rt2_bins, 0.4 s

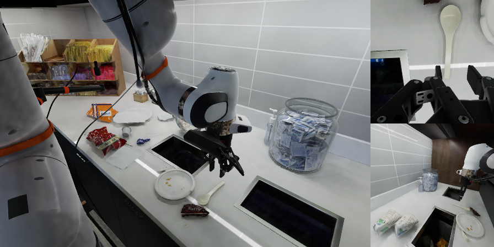R 440 -51 101, 1 -1 -100, 1 100 -1, 40. Camera 21 -329 567, 61 62 -49, 71 -71 -1

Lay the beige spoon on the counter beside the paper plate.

0 128 128 127 128 128 128 140
